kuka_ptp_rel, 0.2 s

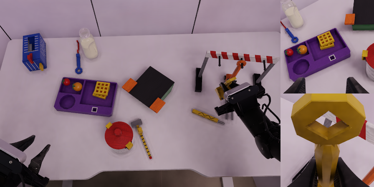R joints 2 79 -18 -19 -37 -7, 342 -243 186, 90 26 -34, 35 -90 24, 14. L joints -18 16 -37 -1 58 17, 139 260 293, 78 -29 -55, -47 -85 -23, 35. Camera -6 7 850, 44 2 -90, -1 -100 -3

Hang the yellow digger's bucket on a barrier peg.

R: PTP_REL {A1 -2.97, A2 1.18, A3 0.12, A4 1.11, A5 0.41, A6 1.34}
R: GRIP(0.0)
L: PTP_REL {A1 2.74, A2 -2.71, A3 0.87, A4 0.28, A5 1.17, A6 -3.34}
L: GRIP(35.7)
